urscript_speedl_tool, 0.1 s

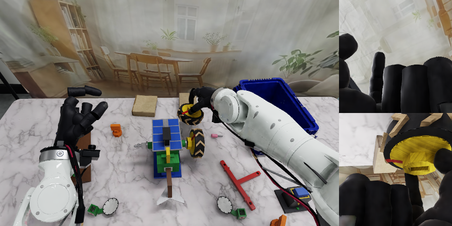R 87 574 562, -70 72 -2, -19 -20 -96, 36, tips -19 -133 199, -10 -176 195, -30 -137 94, -13 -136 82, 2 -128 80. L -168 356 375, 84 -29 46, -47 3 88, 34, tips -37 144 188, -25 178 183, -29 139 86, -18 136 76, 1 130 70. Camera 715, 0 73 68, 100 0 0

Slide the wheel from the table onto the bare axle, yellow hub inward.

speedl(in_tool([-0.110, 0.005, -0.061, -0.17, -0.47, 0.12]), a=5) # right
rq_move(174) # right
set_thumb([0.000, 0.000, 0.000]) # right
set_index([0.000, 0.000, 0.000]) # right
set_middle([0.000, 0.000, 0.000]) # right
set_ring([0.000, 0.000, 0.000]) # right
set_little([0.000, 0.000, 0.000]) # right
speedl(in_tool([0.036, -0.035, -0.032, -0.02, -0.47, 0.18]), a=5) # left
rq_move(165) # left
set_thumb([0.000, 0.000, 0.000]) # left
set_index([0.000, 0.000, 0.000]) # left
set_middle([0.000, 0.000, 0.000]) # left
set_ring([0.000, 0.000, 0.000]) # left
set_little([0.000, 0.000, 0.000]) # left
